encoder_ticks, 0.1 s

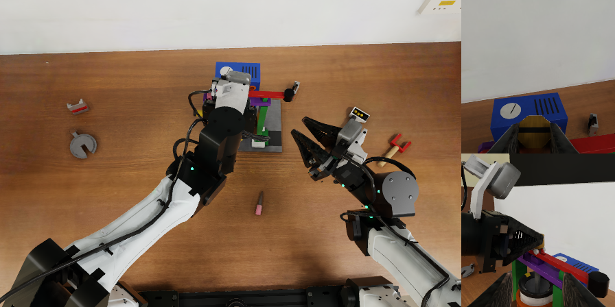R joints 2 70 19 67 -42 11, 320 -119 282, 69 70 18, 72 -70 0, 35. L joints -39 92 58 21 -26 -5, 425 3 264, 96 -21 -20, -22 -98 1, 24. Camera 70 30 787, 37 -2 -93, -3 -100 1
2068,2842,2266,2806,1567,2168,35,1603,3098,2708,2291,1757,1987,24

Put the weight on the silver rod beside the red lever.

2068,2842,2266,2806,1567,2168,35,1659,3059,2683,2305,1916,2032,0
